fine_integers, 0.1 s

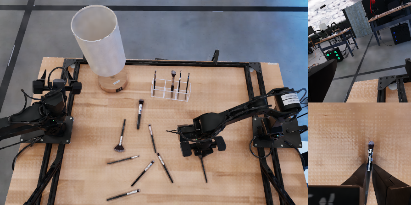R -101 -170 13, -34 -6 -94, 18 -98 0, 5. L 189 437 192, 97 22 -1, 20 -90 -39, 80. Camera -326 35 1025, 42 0 -91, 2 -100 1
-10129,-17006,1337,30525,2733,-5431,504,18853,43689,19189,-19617,1734,-18508,7980

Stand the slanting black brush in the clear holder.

-10105,-17176,2294,30530,2695,-5413,0,18853,43692,19174,-19615,1734,-18503,7980
